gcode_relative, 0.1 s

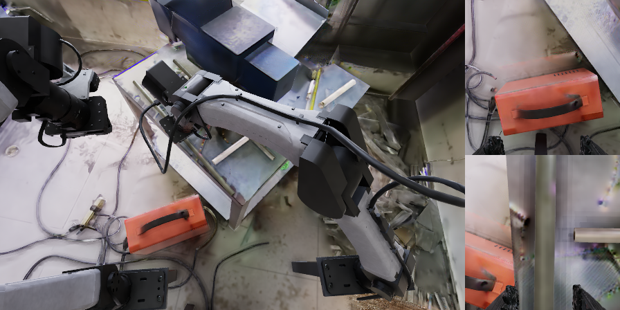R 379 149 61, 32 27 -91, 61 -79 -2, 29. L 327 310 160, 28 3 -96, 9 -100 0, 39. Camera 48 44 591, 42 -5 -91, -6 -100 3

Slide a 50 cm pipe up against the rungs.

T1 G91 G1 X-1.4 Y-1.6 Z-9.7 A-0.7 B0.4 C0.0 S28.4
T2 G91 G1 X0.0 Y0.0 Z0.0 A0.0 B0.0 C0.0 S39.5
